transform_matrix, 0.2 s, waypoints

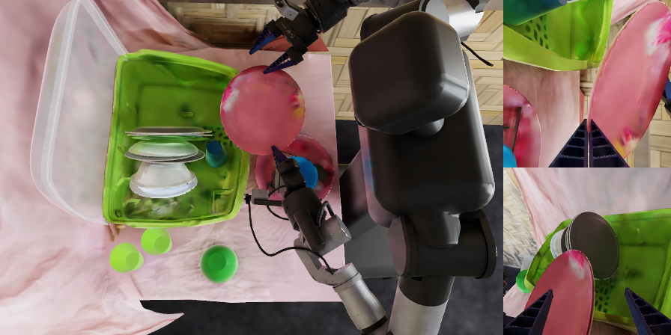R 274 -278 291, 84 46 -28, 38 -88 -30, 77. L 245 -88 162, 36 -89 -28, -1 -30 95, 4. Camera 320 284 1261, -1 -28 -96, -100 5 0
right matrix: 0.381 0.378 0.844 0.274 -0.147 -0.876 0.459 -0.278 0.913 -0.299 -0.279 0.291; gripper: 0.077
left matrix: 0.933 -0.015 0.359 0.245 0.338 -0.303 -0.891 -0.088 0.122 0.953 -0.278 0.162; gripper: 0.004

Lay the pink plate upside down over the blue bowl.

right matrix: 0.374 0.379 0.847 0.272 -0.166 -0.871 0.463 -0.277 0.913 -0.313 -0.263 0.292; gripper: 0.080
left matrix: 0.939 0.127 0.320 0.243 0.344 -0.350 -0.871 -0.069 0.001 0.928 -0.372 0.162; gripper: 0.000
